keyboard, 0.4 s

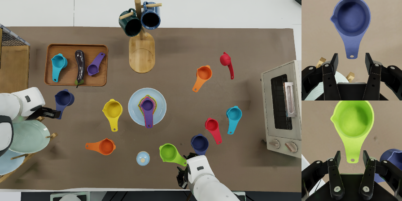R 143 704 -198, -14 99 8, 52 1 85, 54. L -425 664 27, 0 100 -1, 96 0 -27, 55. Camera 753, 0 99 11, 100 0 0

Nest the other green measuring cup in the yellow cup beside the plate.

R> f1 x1 L> x1
